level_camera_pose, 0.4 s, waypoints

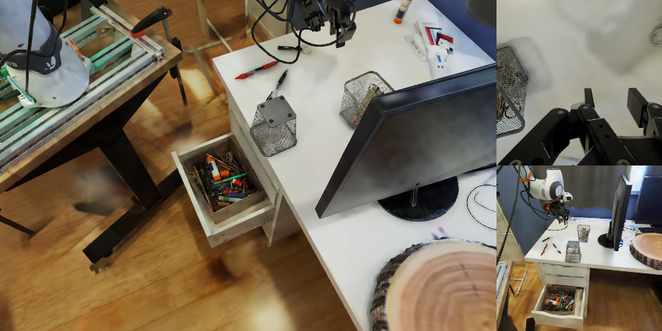R 221 544 636, 21 97 8, -22 -4 98, 40. Camera 681, 1 89 46, 100 -1 0
R555636409521597508478496598040

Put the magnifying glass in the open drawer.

R535644435500600500507500600039
